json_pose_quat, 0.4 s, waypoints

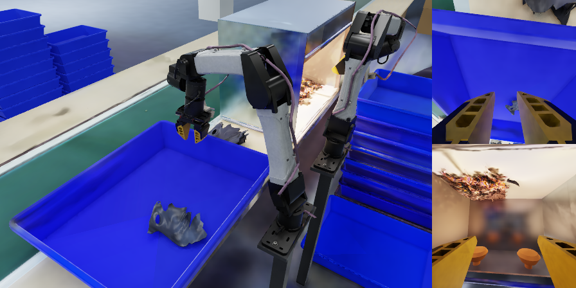R 103 -469 230, 83 -2 -55, 0 100 -4, 94. L 358 140 136, 5 13 -99, -98 -16 -7, 33. Camera -174 795 686, 46 -68 -56, -83 -56 -1
{"right": {"position": [0.103, -0.469, 0.230], "rotation": [0.472, -0.008, 0.882, -0.018], "gripper": 0.094}, "left": {"position": [0.358, 0.140, 0.136], "rotation": [0.066, -0.761, 0.645, 0.022], "gripper": 0.033}}

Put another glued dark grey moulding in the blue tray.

{"left": {"position": [0.386, -0.020, 0.147], "rotation": [-0.064, -0.745, 0.663, -0.031]}}
